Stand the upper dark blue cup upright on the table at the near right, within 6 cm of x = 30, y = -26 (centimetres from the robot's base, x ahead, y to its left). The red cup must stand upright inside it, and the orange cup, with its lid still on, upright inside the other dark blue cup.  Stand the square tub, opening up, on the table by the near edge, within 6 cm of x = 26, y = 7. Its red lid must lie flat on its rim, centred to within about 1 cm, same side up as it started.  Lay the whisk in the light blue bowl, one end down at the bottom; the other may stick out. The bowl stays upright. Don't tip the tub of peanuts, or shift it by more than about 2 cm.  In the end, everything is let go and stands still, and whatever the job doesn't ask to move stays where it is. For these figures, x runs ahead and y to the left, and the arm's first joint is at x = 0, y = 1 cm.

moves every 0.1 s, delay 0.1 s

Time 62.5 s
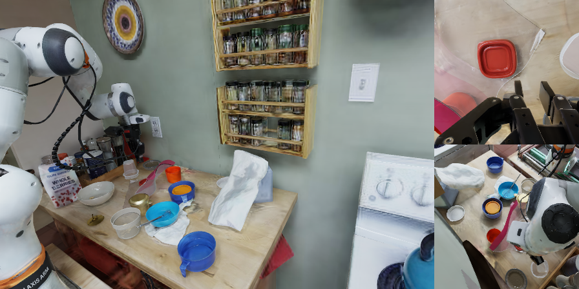C522 R398613498507599491433512574025e389492397

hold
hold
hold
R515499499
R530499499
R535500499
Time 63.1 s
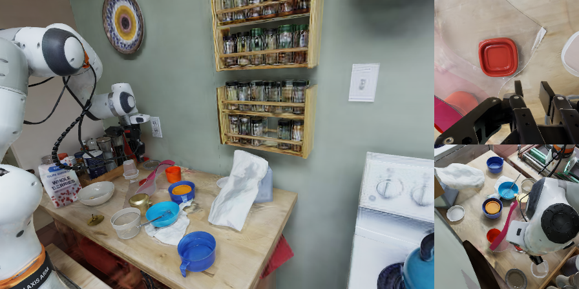C522 R400613498508599491434512574025e389492398

R541500498
R544501499
R544501499500497502500
R533501500500497502500
R528501501500497502500
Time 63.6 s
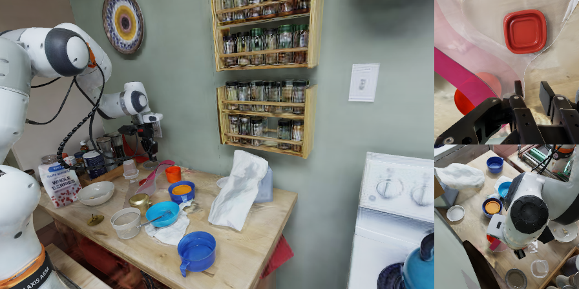C522 R416613497509599491436513576025e393493397

R522500501500497502500
R520500501500497502500
R518500500500497502500
R516500500500496503500
R513500500500496503500
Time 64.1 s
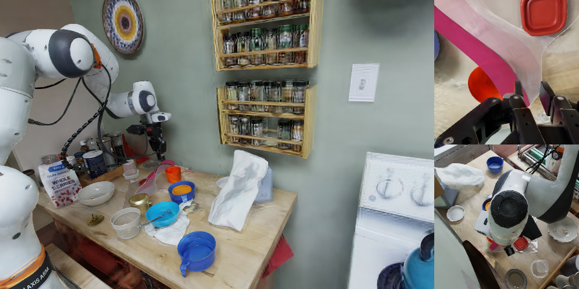C522 R424613497510599491436513576025e396494398

R511500500500497503500
R510501500500497503500
R509501500500497502500
R509501500500497503500
R507500500500497503500
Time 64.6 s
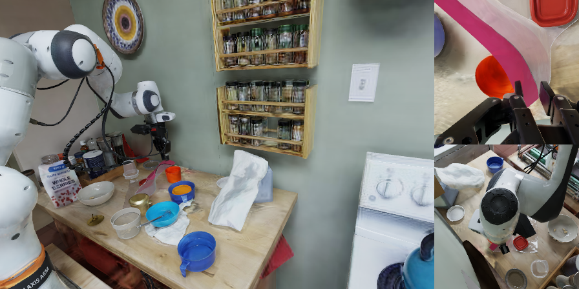C522 R429613496510599491436513576025e397495398

R504500500500497503500
R502500500500497503500
R500500500500497503500
R499500500500497503500
R499500499500498503500
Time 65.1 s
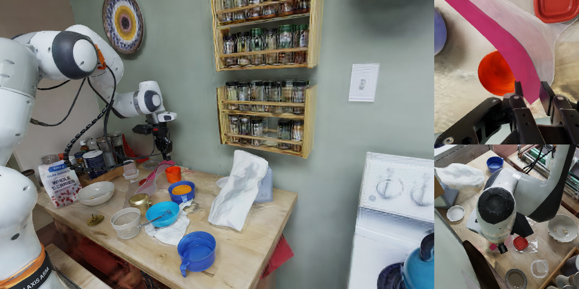C522 R430613497510599491435513575025e398495398

hold
R498500500
R497500500
R496500500
R497500500
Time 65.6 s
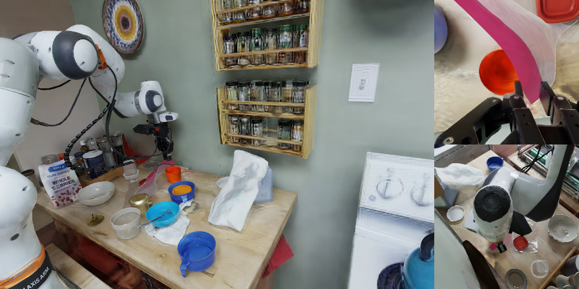C522 R431613496508599492434511574025e398495398

R497500500
hold
hold
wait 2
R501514498
R501529496
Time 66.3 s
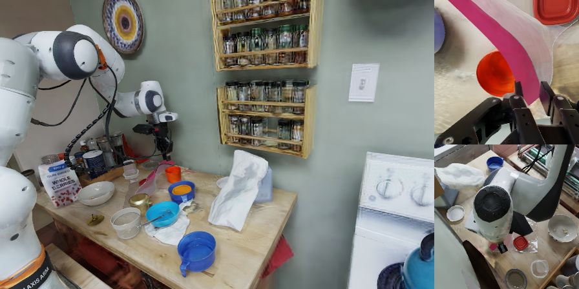C522 R430613496507599492434511574025e399495398

R501529497
R502532498
R504531498
R504520499
R504512499
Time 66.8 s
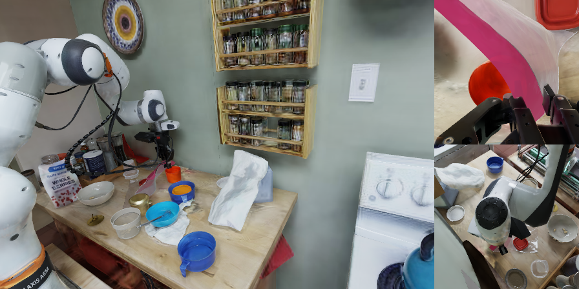C522 R429624496505599490434510574025e400499401

R504504499501500497500
R504500499501500497500
R505499499501500497500
R505499499501500497500
R504499499501500497474
R504499498500499497474
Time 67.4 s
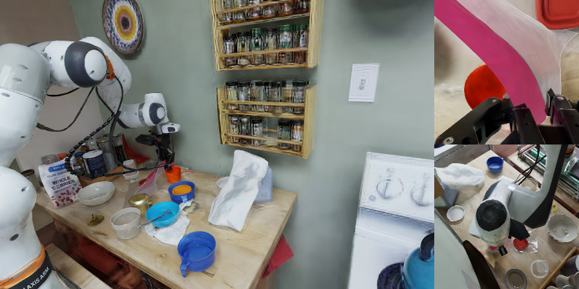C522 R430626496505599491434510574023e401500402

R502499497500500497477
R500499497500500498487
R499498497500500499495
R499498497
R499498498
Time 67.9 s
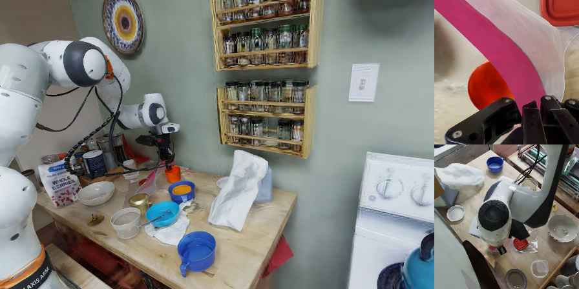C522 R431626496507599491433511574004e400500402

R500498498
hold
hold
hold
R500483501
